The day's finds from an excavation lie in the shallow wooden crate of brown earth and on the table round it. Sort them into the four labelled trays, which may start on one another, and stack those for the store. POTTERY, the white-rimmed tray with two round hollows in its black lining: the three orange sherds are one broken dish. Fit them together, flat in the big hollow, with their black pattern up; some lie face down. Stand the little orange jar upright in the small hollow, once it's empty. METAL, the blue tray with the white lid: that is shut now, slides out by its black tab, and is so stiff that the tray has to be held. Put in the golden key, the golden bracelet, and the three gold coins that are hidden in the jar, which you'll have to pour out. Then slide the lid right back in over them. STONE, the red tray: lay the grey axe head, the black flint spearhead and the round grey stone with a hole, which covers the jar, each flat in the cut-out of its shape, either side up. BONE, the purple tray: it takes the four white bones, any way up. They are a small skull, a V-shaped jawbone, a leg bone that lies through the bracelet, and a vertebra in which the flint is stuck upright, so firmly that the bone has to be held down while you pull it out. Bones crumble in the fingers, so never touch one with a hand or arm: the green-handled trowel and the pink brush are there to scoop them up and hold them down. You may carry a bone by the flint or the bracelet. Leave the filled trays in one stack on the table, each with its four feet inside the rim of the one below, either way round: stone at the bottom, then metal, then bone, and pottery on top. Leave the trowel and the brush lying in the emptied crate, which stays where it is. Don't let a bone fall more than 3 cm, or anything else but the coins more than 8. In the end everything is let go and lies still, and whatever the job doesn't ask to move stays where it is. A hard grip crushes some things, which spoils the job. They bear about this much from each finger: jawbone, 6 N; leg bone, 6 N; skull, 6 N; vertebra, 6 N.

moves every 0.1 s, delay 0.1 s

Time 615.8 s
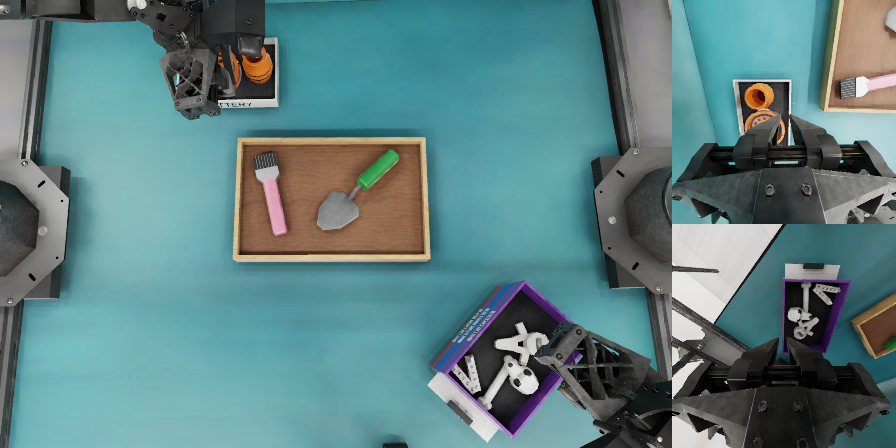C578 R563639234501600497428503569013 L461658335530595506503505400014

L498507494
L498504496
L499502498
hold
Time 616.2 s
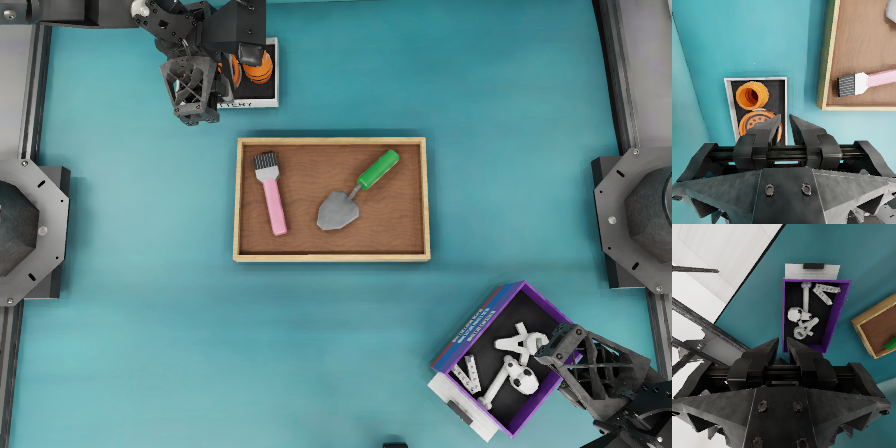C578 R563639234501600497428503569013 L461660334529596504501504400014

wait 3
L500501500
L501502499
L502506498
L502507498
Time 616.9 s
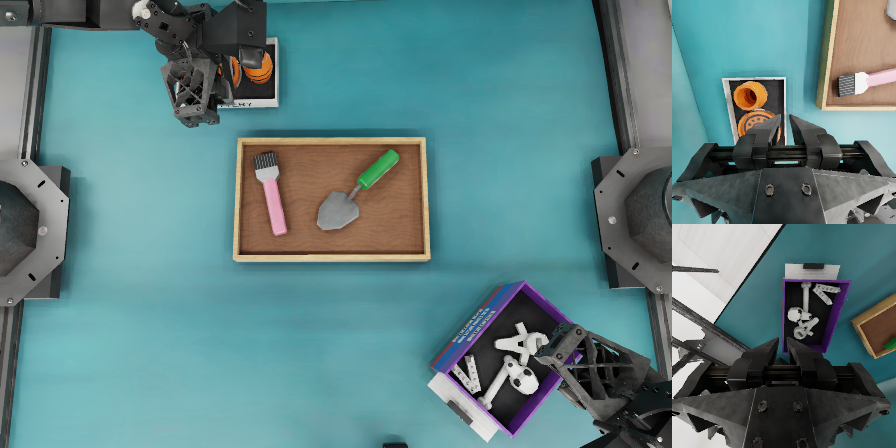C578 R563639234501600497428503569013 L461660333529596504501504400014

L502505499
L501505499
L502506500
L501505501
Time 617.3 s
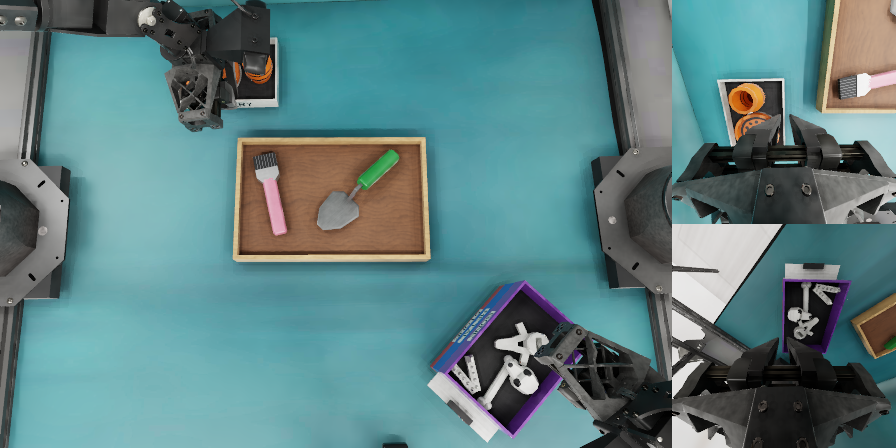C578 R563639234501600497428503569013 L462663333529596504501504400014

L501504500
L500503500
hold
hold
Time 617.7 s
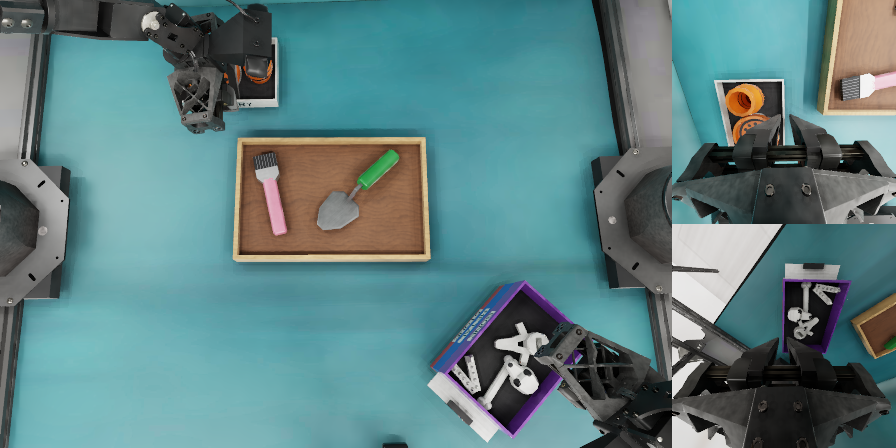C578 R563639234501600497428503569013 L462664333529596504501504400014

hold
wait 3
L500500501500499501486
L500500501500499500486
hold
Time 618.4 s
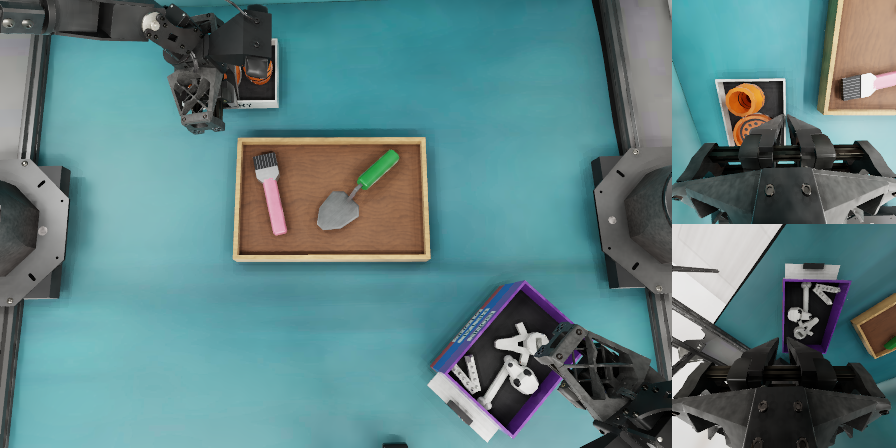C578 R563639234501600497428503569013 L462664333528596504501504400003

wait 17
L500499500
L500498500
L501493501
L501490500
L505485500
